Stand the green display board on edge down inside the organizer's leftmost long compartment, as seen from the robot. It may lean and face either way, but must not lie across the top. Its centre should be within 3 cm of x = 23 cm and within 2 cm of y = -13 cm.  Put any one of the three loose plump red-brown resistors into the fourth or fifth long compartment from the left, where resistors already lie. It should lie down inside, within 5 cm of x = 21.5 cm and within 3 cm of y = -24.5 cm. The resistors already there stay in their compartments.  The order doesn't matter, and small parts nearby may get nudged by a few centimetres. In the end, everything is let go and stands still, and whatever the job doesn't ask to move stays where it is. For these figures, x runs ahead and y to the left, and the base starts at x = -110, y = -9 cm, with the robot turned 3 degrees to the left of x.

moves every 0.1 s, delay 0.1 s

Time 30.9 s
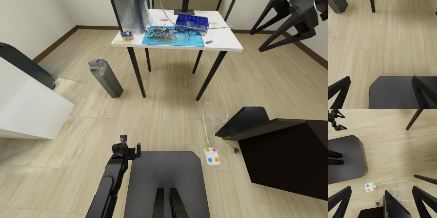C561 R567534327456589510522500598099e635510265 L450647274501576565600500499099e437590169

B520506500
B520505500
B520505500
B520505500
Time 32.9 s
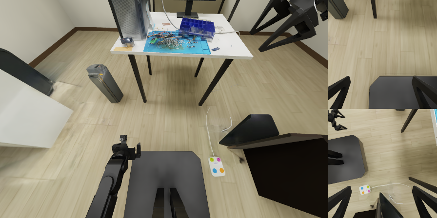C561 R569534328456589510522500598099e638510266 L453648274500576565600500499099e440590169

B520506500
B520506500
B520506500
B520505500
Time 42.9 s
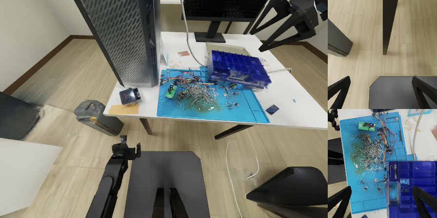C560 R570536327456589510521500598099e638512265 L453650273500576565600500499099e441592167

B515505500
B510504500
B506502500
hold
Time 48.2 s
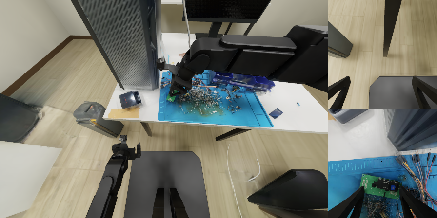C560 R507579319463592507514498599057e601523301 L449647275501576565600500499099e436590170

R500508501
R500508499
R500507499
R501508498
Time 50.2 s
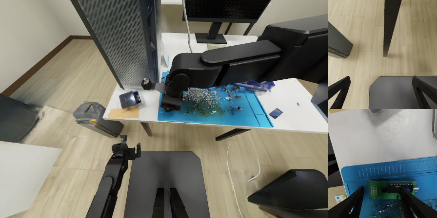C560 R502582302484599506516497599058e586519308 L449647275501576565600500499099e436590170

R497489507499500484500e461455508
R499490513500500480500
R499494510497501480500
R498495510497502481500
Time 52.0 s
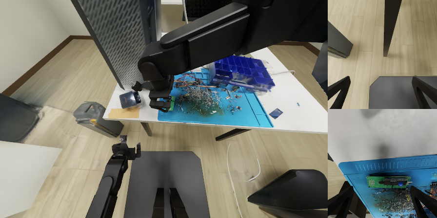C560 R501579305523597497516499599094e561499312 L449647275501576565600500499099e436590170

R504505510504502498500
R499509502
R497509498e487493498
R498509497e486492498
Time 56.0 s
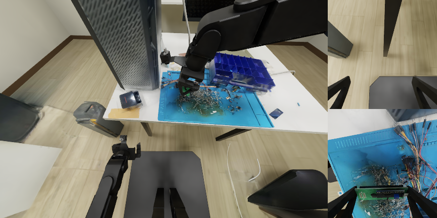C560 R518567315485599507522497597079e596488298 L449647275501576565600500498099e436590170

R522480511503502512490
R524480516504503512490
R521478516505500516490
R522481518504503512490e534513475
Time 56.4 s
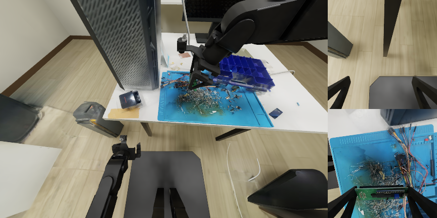C560 R524561318466594509519498598079e609490290 L449647275501576565600500499099e436590170

R526487524503505511490e530517477
R521491524503501515490
R522493523503504512490
R528495530503506511490
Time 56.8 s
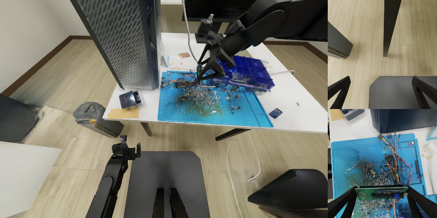C560 R530557324451587511519498598079e619495282 L449647275501576565600500499099e436590170

R523496529504501513490
R525500531502504511490
R529499533502506512490
R527497534504504513490
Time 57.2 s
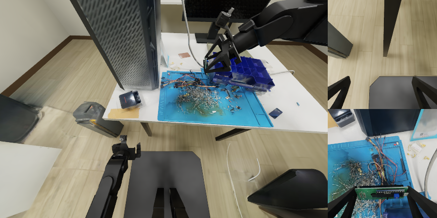C560 R539556335436575515521499598079e624501278 L449647275501576565600500499099e436590170

R527499532503504511490
R528498533503505512490e504518499
R529497533503504513490e503520501
R528499531502504511490
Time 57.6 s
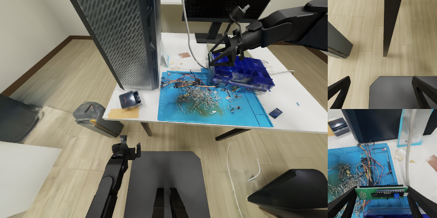C560 R546556344425564517521499598079e625506278 L449647275501576565600500499099e436590170

R528499534503505511490
R523496532504503513490
R520499530502503511490
R514499521501503506490
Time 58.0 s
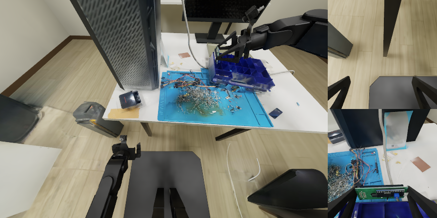C560 R557556355414547521523500597079e624513281 L449647275501576565600500499099e436590170

R513497518502503505490
R511496515502501507490
R510498517501502506490
R509499514501502504490
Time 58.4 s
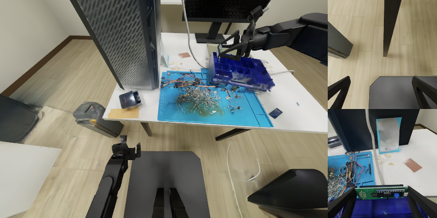C560 R561556361411539522525501597079e621516284 L449647275501576565600500499099e436590170

R507496511502501504490
R507497510502501504490
R505497509501502504490
R504497509501501504490
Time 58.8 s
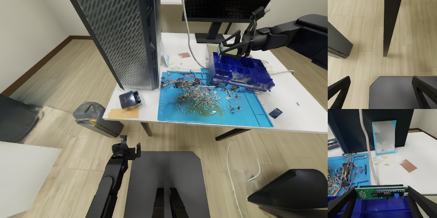C560 R564557364409535523525501597079e619518287 L449647275501576565600500499099e436590170

R505497507501500504490
R503497508501502503490
R502497504
R501497501
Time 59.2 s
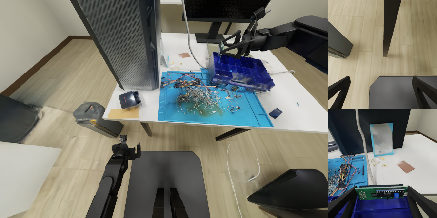C560 R565557366408531524526501597079e617520289 L449647275501576565600500499099e436590170

R501496501
R501496501
R501497501
R501498501
hold
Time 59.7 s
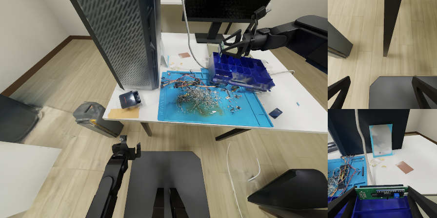C560 R565556367408530524526501597079e617520289 L449647275501576565600500499099e436590170

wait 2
R502508499502500498490
R503515498503500497490
R499510497
R497508497
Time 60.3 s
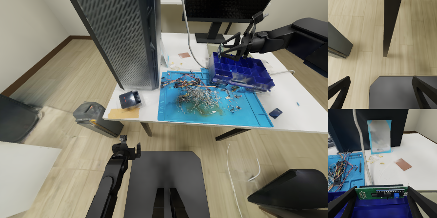C560 R566560367409532526527498596079e617522288 L449647275501576565600500499099e436590170

R497506498
R497508498
R497508498
R496506499
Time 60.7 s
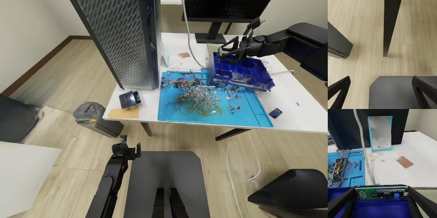C560 R567563367409532526527498596079e618524288 L449647275501576565600500499099e436590170

R496503500e497495503
R493503500e496494504
R491503499
R489500500
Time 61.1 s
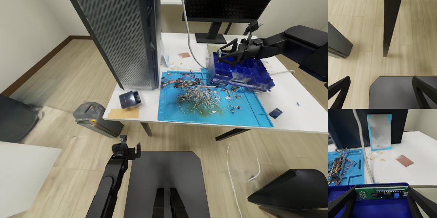C560 R567565367409531527528498596079e617524288 L449647275501576565600500499099e436590170

R487500499
R487500498501497500490
R488500497500497500490
R490500497500497499490
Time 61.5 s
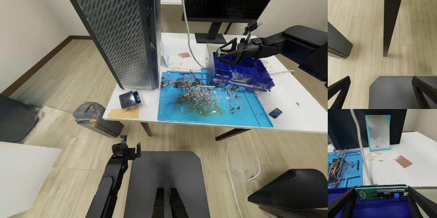C560 R566565368409531528528497596079e617523289 L449647275501576565600500499099e436590170

R493499498
R492499498
R492500498
R493501498
R494500498
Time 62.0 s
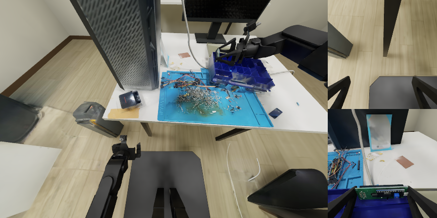C560 R565565367409531527528497596079e617523289 L449647275501576565600500499099e436590170

R495501499
R496501499
hold
hold
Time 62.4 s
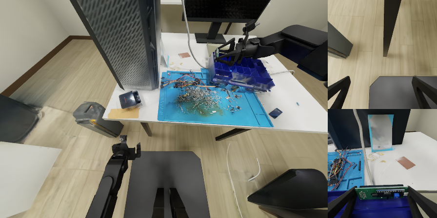C560 R564565367409531526526497596079e616523289 L449647275501576565600500499099e436590170

hold
R499500500500499500518
R499500500500499500518
R501501501500501500513
R507500501
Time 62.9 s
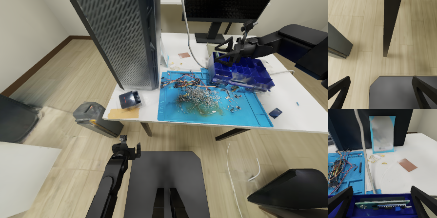C560 R562564367408531524524497597094e616523290 L449647275501576565600500499099e436590170

R509500500
R507501500
R506501500
R506501500
R506501500
R506498500
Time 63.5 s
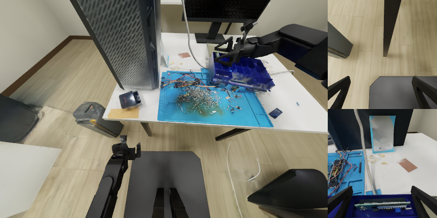C560 R562564367408531525525497597095e616523290 L449647275501576565600500499099e436590170

R506495499
R507492500
R506489499
R505476501
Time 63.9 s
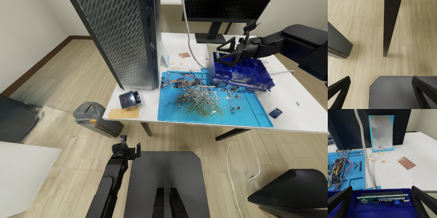C560 R564564366408531525526498597095e617522289 L449647275501576565600500499099e436590170

R506464500
R504469502
R501485501
R497498500
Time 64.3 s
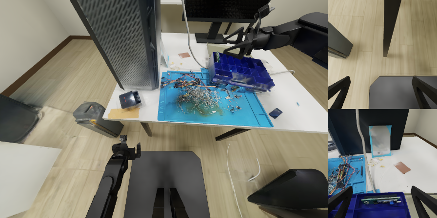C560 R567555367409530527527497596095e619518287 L449647275501576565600500499099e436590170

R497499500
R497499500
R497498500
R498499500
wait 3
R501500488496504494460
R502502476491508489460
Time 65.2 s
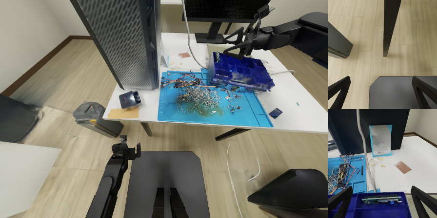C560 R566555367410532528529499596088e620517286 L449647275501576565600500499099e436590170

R505500459490506486460
R504499460490507488472
R497500459490505488487
R494499461490505489500
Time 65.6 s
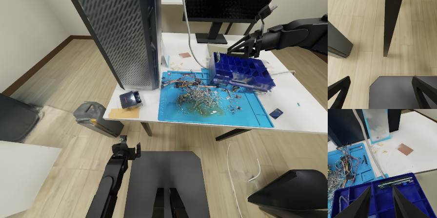C560 R570557356423554534544506590033e629509273 L449647275501576565600500498099e436590170

R495497462491506489500
R498497463491507489500
R498498462491507489500
R498499463491507489500
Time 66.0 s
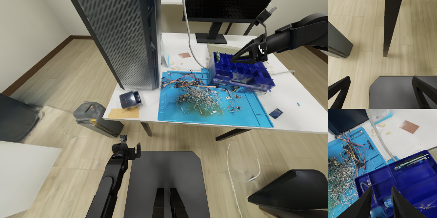C560 R570558343440572534557510581031e635504263 L449647275501576565600500499099e436590170

R496501464490507489500e508499481
R497503467490507489500e506501486
R496504469491507490500
R498510469491507489500
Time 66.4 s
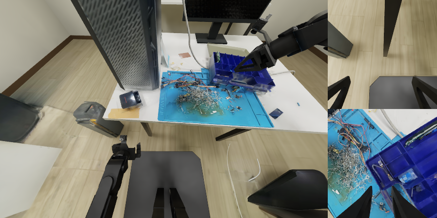C560 R572560332457585529569510572031e637503256 L449647275501576565600500499099e436590170

R498514471491507489500
R499519472491507488500
R499520475491506489500
R497517479493505491500
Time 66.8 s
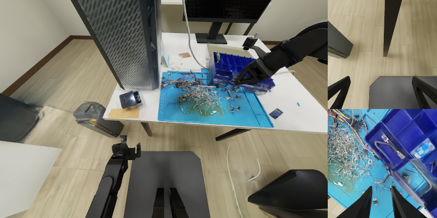C560 R573568320478596519582507557031e637503256 L449647275501576565600500499099e436590170

R496515485494503492500
R495509491496500496500
R497508493497500496500
R500510493497503495500
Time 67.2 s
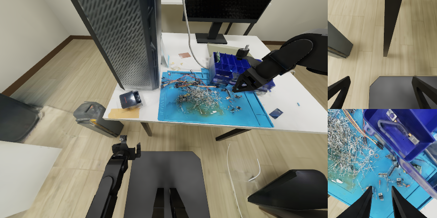C560 R573572315488598513585504552031e636502260 L449647275501576565600500499099e436590170

R498511491496501496500
R497509492497500497500
R499508495498501497500
R498508494497501497500
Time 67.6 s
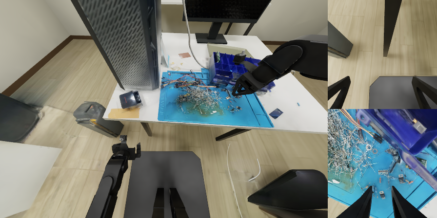C560 R574575312493599510588502548031e635503262 L449647275501576565600500499099e436590170

R498508494497501496500
R498507495497500497500
R498505496
R499503498
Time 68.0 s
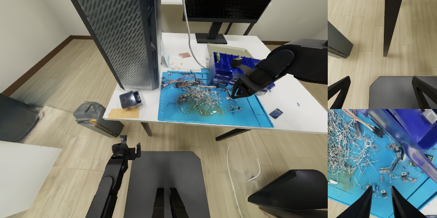C560 R574577310497600507588500547031e634503264 L449647275501576565600500499099e436590170

R499502499
R499502499
R499502499
R499502500
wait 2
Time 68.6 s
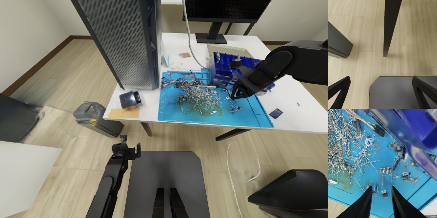C560 R573578310497600506588500547031e634503265 L449647275501576565600500499099e436590170

hold
hold
R501507500501500500485
R501513499501500500485
R501513497499501500494
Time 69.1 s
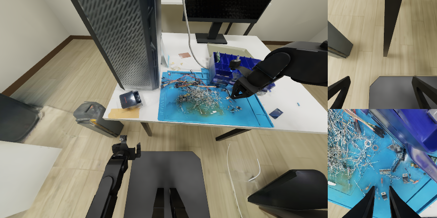C560 R573579310497600507588499547019e633504265 L449647275501576565600500499099e436590170

R501509499
R500507501
R501507501
R501507501
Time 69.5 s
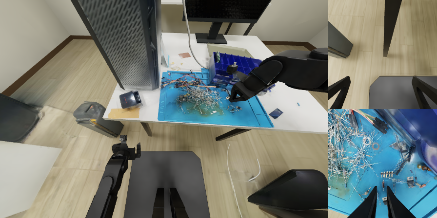C560 R573583309497600506588500547015e633505266 L449647275501576565600500499099e436590170

R501507502
R502505502
R503505503
R502505504
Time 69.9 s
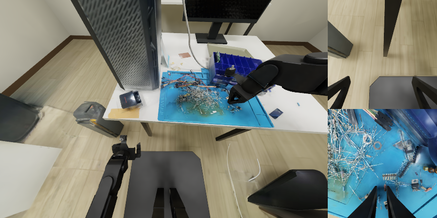C560 R573586309497600506588500548015e633506267 L449647275501576565600500499099e436590170

R502504503
R502503503
R502503503
R502504503
R503503502
R503503502
R503503502
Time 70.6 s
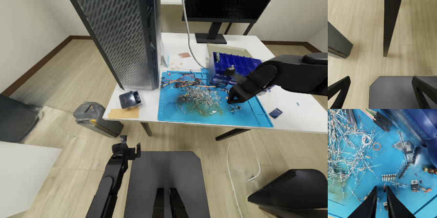C560 R573586309497600506588500548015e633506267 L449647275501576565600500499099e436590170

R503503502
R503503502
R503504502
R503503502
R503503502
R503503502
R503503502500501499490
R503502502500501499490
R503502501
R503502500
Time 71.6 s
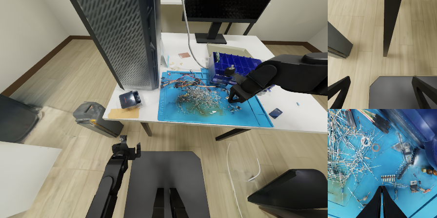C560 R573586309497600507588499548003e633506267 L449647275501576565600500499099e436590170

R503501500
R503501500
R502501500
R502501500
R502501500
R502501500
R502501500
R502501500
R502501500
R502501500
R502501500
R502501500
R502501500
R502482501500502500496
R501462501500504500500
R500448515503507502500
R500444526506508503507
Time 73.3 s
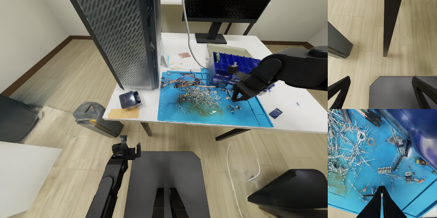C560 R574580309500600503590499543003e633504266 L449647275501576565600500499099e436590170

R507453536505511503500
R510457545505513503500
R510469546505512502500
R507477543505511502500
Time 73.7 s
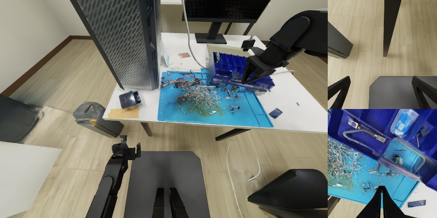C560 R578566321498600506596500529003e632499266 L449647275501576565600500499099e436590170

R507484536504510502500
R508488537504510502500e489488512
R507492537503511503500e487489515
R510492537503510501500
